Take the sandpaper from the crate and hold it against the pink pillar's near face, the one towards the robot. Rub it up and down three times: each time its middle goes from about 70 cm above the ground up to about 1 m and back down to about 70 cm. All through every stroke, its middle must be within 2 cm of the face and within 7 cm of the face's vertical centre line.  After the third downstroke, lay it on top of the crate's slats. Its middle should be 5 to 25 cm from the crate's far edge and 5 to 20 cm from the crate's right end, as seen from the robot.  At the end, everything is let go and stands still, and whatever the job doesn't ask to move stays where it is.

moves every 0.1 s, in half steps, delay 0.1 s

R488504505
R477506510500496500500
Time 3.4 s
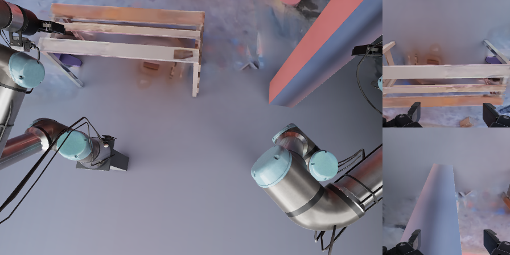C574 R655669368505587549400502507088 L378669389505587548401500511088

R443516522498492498500
R412524534498486498500
R371536551496478498500
R338546563496472496500
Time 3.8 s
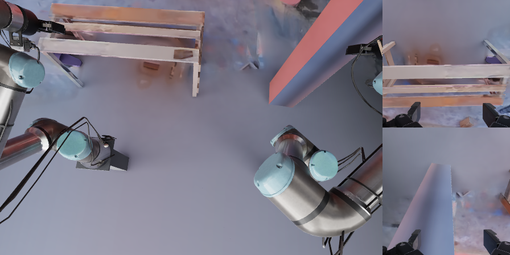C574 R649671370504587549400503503088 L378669389505587548401500511088

R312552571494464496500
R297556576494458494500
R287558579494452494500
R283560579492448495500
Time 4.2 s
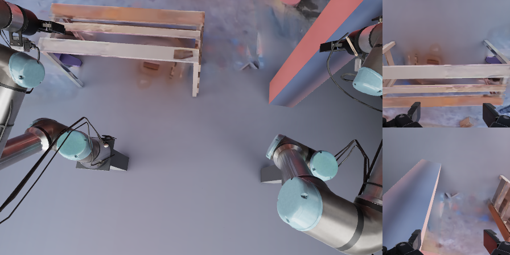C574 R631676377500588547400504492088 L378669389505587548401500511088

R281560579491444493500
R281560581491442493500
R281562581491440493500
R281564579491438493500
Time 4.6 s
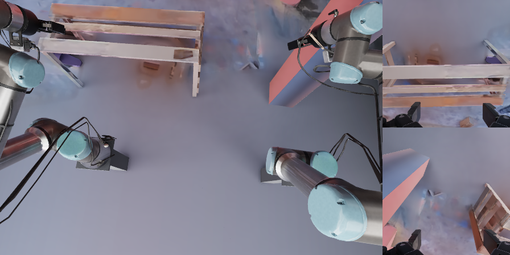C574 R602684388491590542406506467088 L378669389505587548401500511088

R281568579491436493500
R283572579489434493500
R285576577489434493500
R285580577489434493500
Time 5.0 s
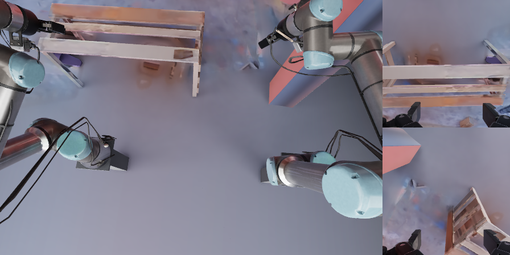C574 R576692398483592535418507443088 L378669389505587548401500511088

R287584575489434493500
R287588575489434493500
R291594573491434493500
R293600573491436493500
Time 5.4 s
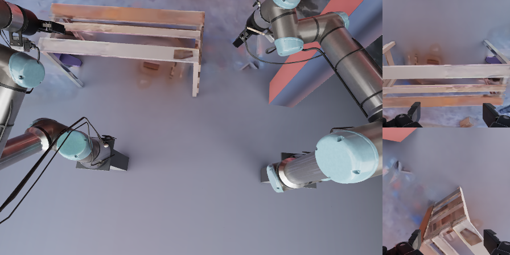C574 R551702407478594525437506423088 L378669389505587548401500511088

R296608570491438493500
R298612568491440493500
R302620566492444495500
R306626564492446495500
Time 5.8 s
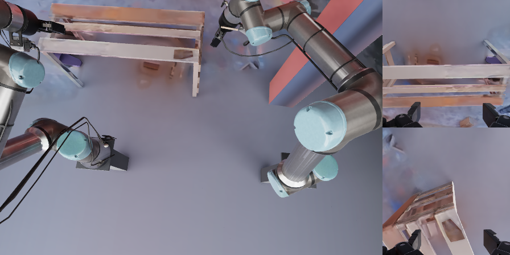C574 R526714416475596516460504409088 L378669389505587548401500511088

R312636561492450495500
R318644559492454495500
R333644552494460494500
R347644547494466496500
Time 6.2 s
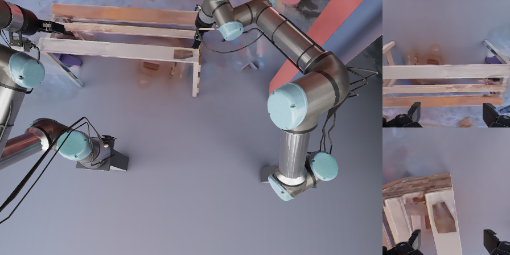C574 R504730424475597507480502402088 L378669389505587548401500511088

R374630537496478498500
R396616531498486498500
R423590521498492500500
R445568516
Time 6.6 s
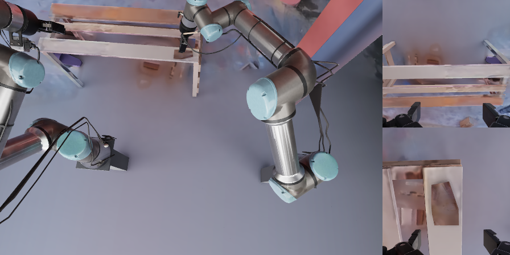C574 R488745429476597502491500400088 L378669389505587548401500511088

R465544510
R478526506
R488514503
R492508501
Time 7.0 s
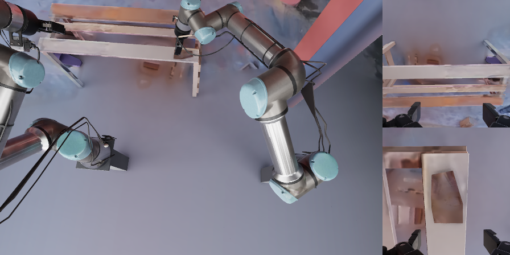C574 R483752431476597501492500400088 L378669389505587548401500511088

R496504500
R496502500
hold
hold
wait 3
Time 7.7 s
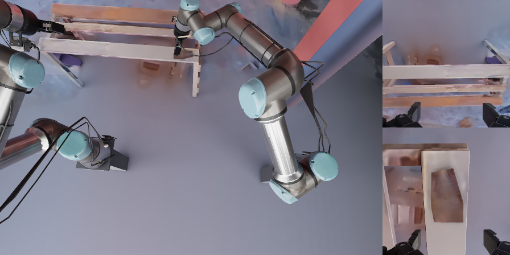C574 R482752431475597501492500400088 L378669389505587548401500511088

R500510502500500500493
R498520504500500500493
R493546509500500500493
R487570511498500500490
R485580511
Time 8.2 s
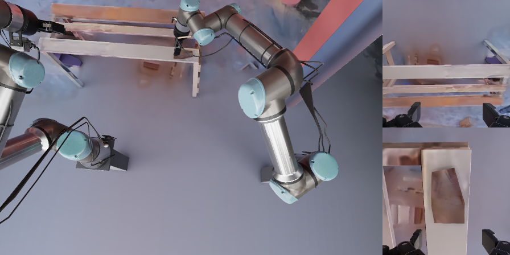C574 R481755431475597502492500400083 L378669389505587548401500511088

R483582511
R486568507
R488554505
R492536503
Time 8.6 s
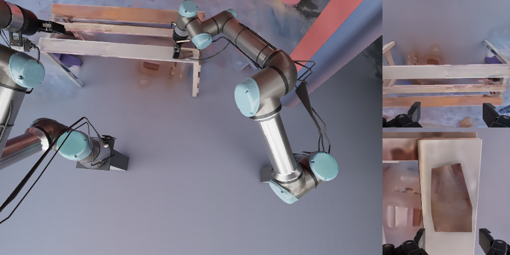C574 R479764432475597501492499400078 L378669389505587548401500511088

R496522500
R498512500
R500506500
hold
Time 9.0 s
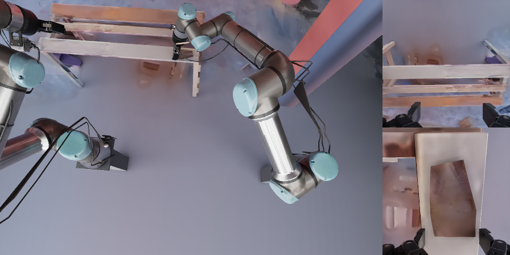C574 R479767433475597501492499400078 L378669389505587548401500511088

hold
hold
R500502500500500498467
R500502500500500498467
R500500500500500498467
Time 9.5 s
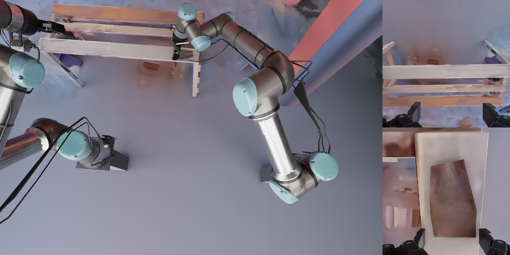C574 R479768433475597501492499400078 L378669389505587548401500511088

hold
R500498500500500500474
R500500498498500500485
R500502498498500500485
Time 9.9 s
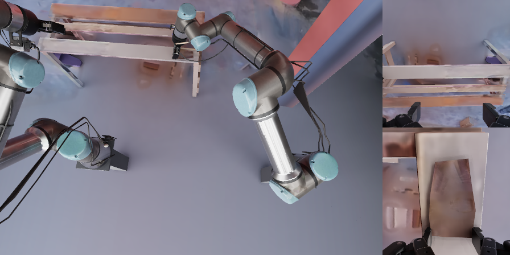C574 R479768433476597501492499400060 L378669389505587548401500511088

R500502498498500500485
hold
hold
hold
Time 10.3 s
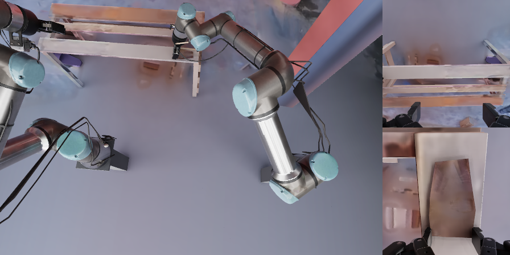C574 R479768433476597500492498400060 L378669389505587548401500511088

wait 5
R509494491500484500490
R517488481500468500490
R528488468500436502490
R537488455502410502490
R541488455502390502490
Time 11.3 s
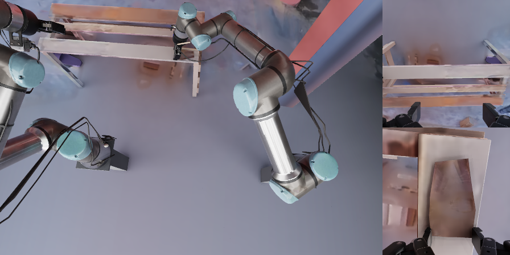C574 R480767430476597497505498400060 L378669389505587548401500511088

R541488455502378502490
R541490455502370502490
R539490457502368502490
R539490457502366504490
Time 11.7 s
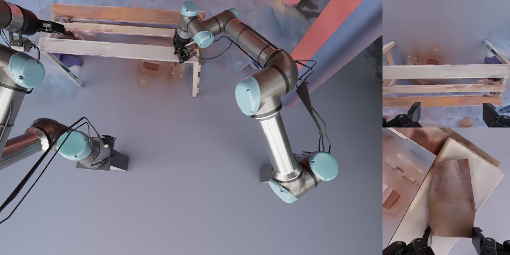C574 R484767425479597487545498411060 L378669389505587548401500511088

R541492459502364502490
R545496455500364502490
R547498451500364502490
R543502453500386502490
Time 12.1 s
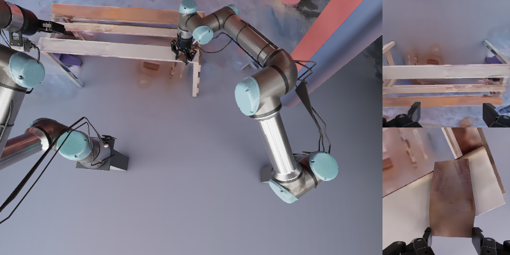C574 R490766419490597478589499455060 L378669389505587548401500511088

R539506457500410502490
R528504470500440502518
R517500481502464502518
R509498491502482500518
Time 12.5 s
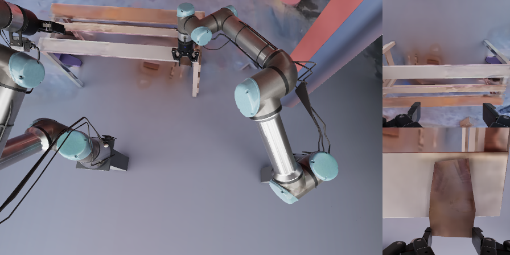C574 R495768414499597475600500494060 L378669389505587548401500511088

R504496496502490500518
R502496500502496500517
R500494502
R500494502
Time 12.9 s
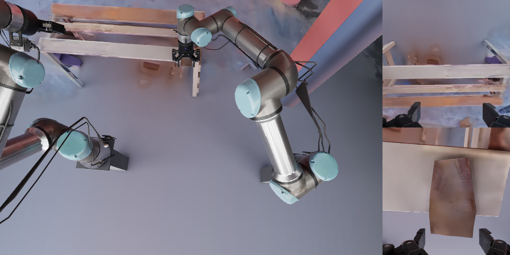C574 R495768413500597475600500500078 L378669389505587548401500511088

R500494502
R500496502
hold
hold
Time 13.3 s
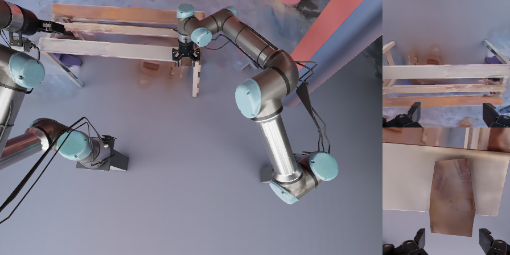C574 R496767413500597476600500500078 L378669389505587548401500511088

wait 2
R500506504516504499500
R499510510532508498500
R499520518556514498500
R498526524574518497500
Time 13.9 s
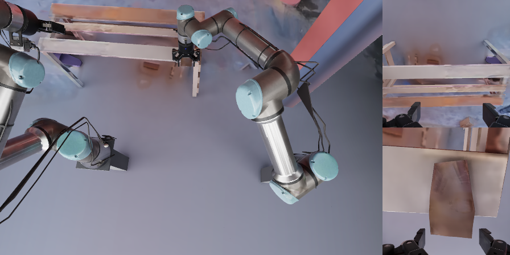C574 R496768414500598481600499499078 L378669389505587548401500511088

R498524522570518497500
R497518520560516498500
R499510512540510499493
R500506506524506498493
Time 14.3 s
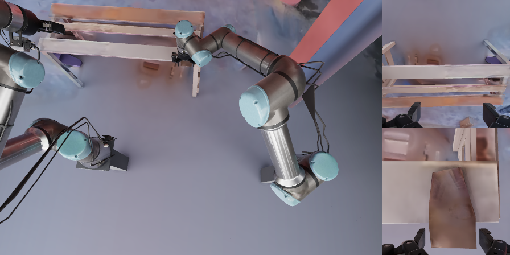C574 R495771417501600509600499492078 L378669389505587548401500511088

R500504502512502499467
R500502500506502500467
R500502500502500500470
R500500500502500500474
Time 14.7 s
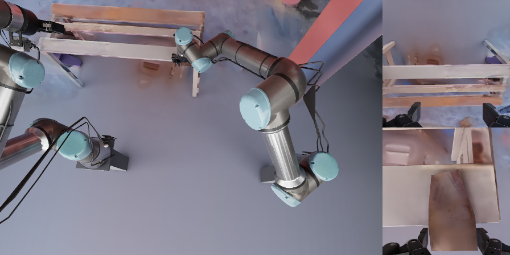C574 R495771417502599516599500490066 L378669389505587548401500511088

R500500500500500500482
R500500500500500500482
R500500500500500500482
hold
R504488500
R510478499
R532448496504500500490
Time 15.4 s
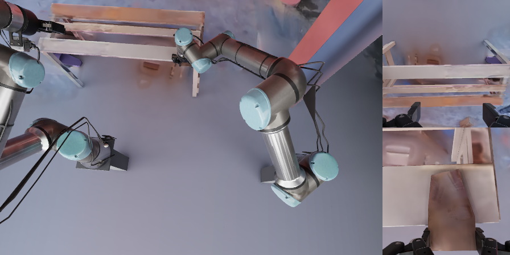C574 R495771417502599517599500490062 L378669389505587548401500511088

R554424494510500499490
R596400491518500497490
R629386487526500496490
R665390483534500496490
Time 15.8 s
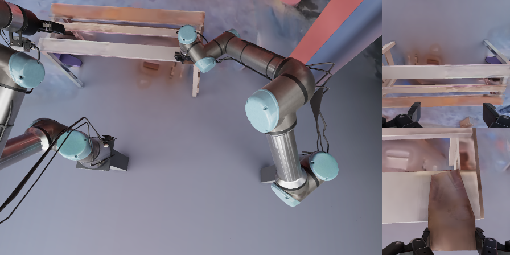C574 R501763416502598521599500490062 L378669389505587548401500511088

R691400479540500495490
R709416478546500495490
R719428475550502495490
R725436472552502494490
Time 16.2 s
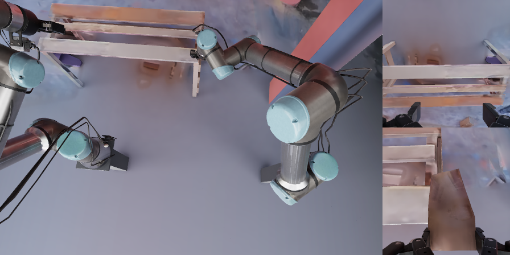C574 R522750414504593536599500490062 L378669389505587548401500511088

R729440472556502494490
R731442472558502492490
R730442470560502492490
R730442470562502492490
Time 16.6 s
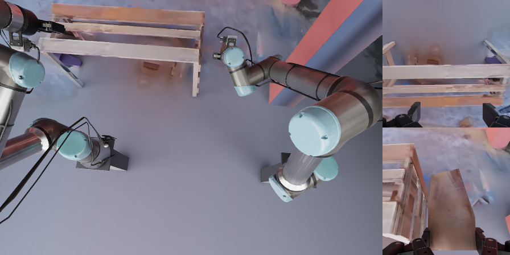C574 R549743412506583556599500489062 L378669389505587548401500511088

R730442468564502492490
R730442468564502492490
R730440468564502492490
R728442468564502492490
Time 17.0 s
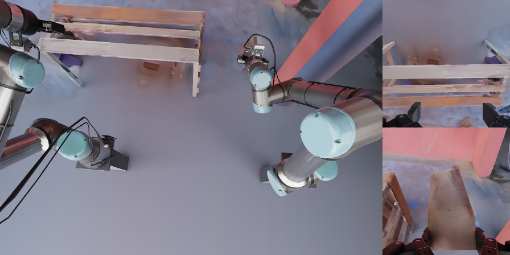C574 R574737409508567573599500489062 L378669389505587548401500511088

R728442468564502492490
R728448468561500490490
R728452468561500490490
R728454470557500490490
